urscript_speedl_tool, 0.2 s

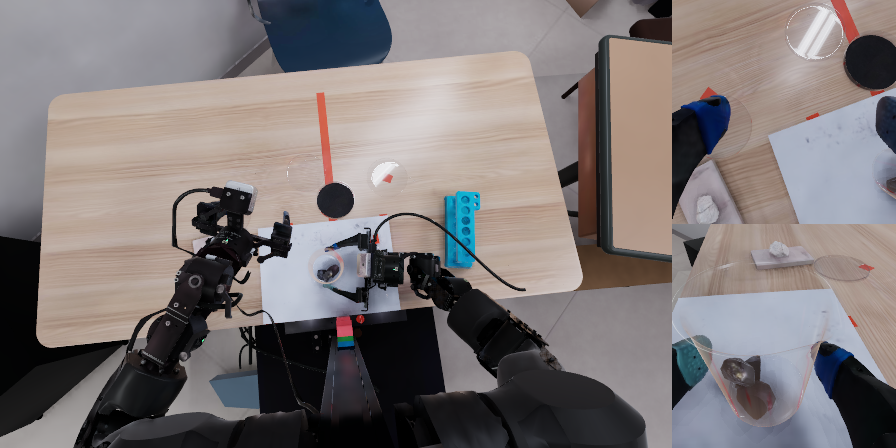R -14 696 45, -98 17 5, 5 1 100, 67. L -139 591 140, 19 71 68, 97 0 -26, 91. Camera 752, 0 98 19, 100 0 0

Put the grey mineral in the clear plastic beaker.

speedl(in_tool([0.001, 0.000, 0.003, 0.00, 0.00, 0.00]), a=5) # right
rq_move(86) # right
speedl(in_tool([-0.004, 0.000, 0.004, 0.00, 0.00, 0.00]), a=5) # left
rq_move(0) # left
